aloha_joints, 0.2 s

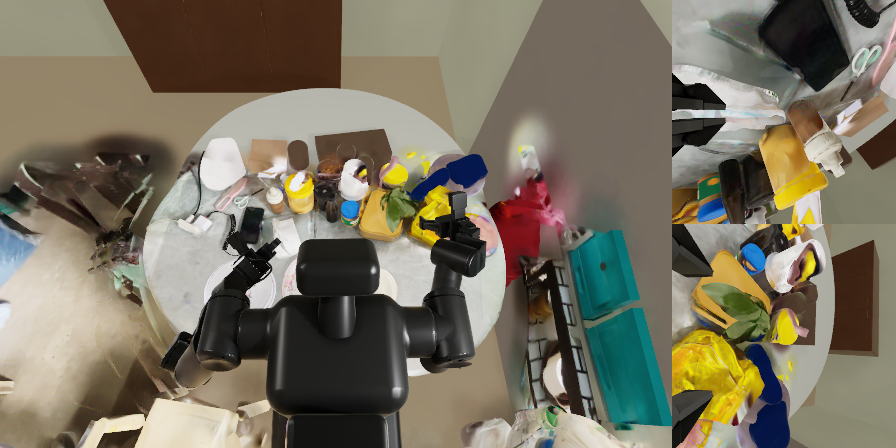R joints 1 -6 -16 -132 33 71 62, 457 -333 258, 77 22 -59, 25 -97 -4, 107. L joints 11 31 -14 -96 83 17 13, 452 223 59, 77 -33 -55, 22 -67 71, 9. Camera -171 5 1330, 48 -1 -87, -1 -100 0
[0.189, 0.544, -0.237, -1.679, 1.454, 0.296, 0.232, 0.08, 0.016, -0.103, -0.284, -2.301, 0.572, 1.236, 1.081, 1.00]

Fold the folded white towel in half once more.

[0.189, 0.542, -0.234, -1.676, 1.456, 0.295, 0.232, 0.00, 0.016, -0.103, -0.284, -2.301, 0.572, 1.236, 1.081, 1.00]
